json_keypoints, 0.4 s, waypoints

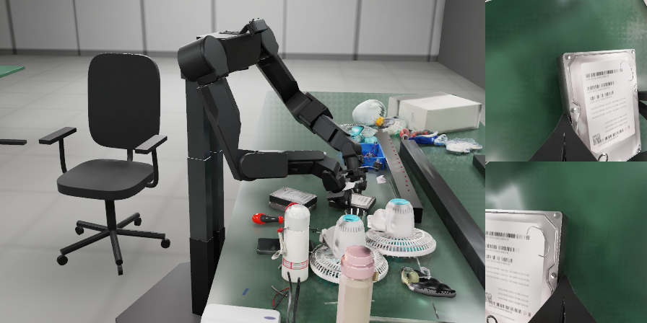R 537 80 26, 35 30 -89, 3 -95 -31, 0. L 542 193 39, 31 -37 -87, -19 -93 32, 0. Base. Camera 975 -1624 828, -42 84 -34, 89 45 0
{"right": {"points": [494.7, 43.4, 132.8, 536.2, 89.4, 29.5, 536.9, 70.4, 23.3]}, "left": {"points": [504.6, 237.1, 143.8, 540.3, 183.4, 42.1, 544.1, 201.9, 35.6]}, "base": [0.0, 0.0, 0.000]}

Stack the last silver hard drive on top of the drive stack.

{"right": {"points": [494.2, 41.9, 154.0, 534.2, 87.8, 50.1, 534.7, 68.8, 43.8]}, "left": {"points": [502.8, 235.9, 164.3, 537.1, 181.8, 62.3, 540.9, 200.4, 55.7]}}
